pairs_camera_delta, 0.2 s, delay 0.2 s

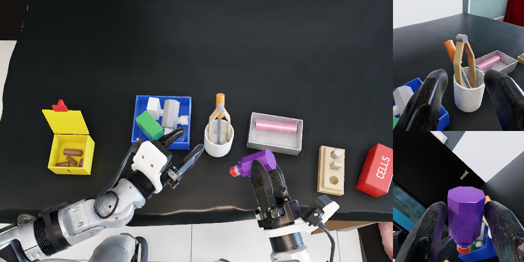R 110 59 576, -25 -95 19, 58 1 82, 33. L -15 19 643, 67 -61 42, 73 63 -26, 34. Camera 740, 0 -38 -92

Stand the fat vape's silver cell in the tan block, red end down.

R: position x=+0 y=+0 z=+0 rotation rx=+0.0 ry=+0.1 rz=+0.0 grip=-11 | L: position x=+26 y=+34 z=-19 rotation rx=+9.9 ry=+9.5 rz=+12.9 grip=-1
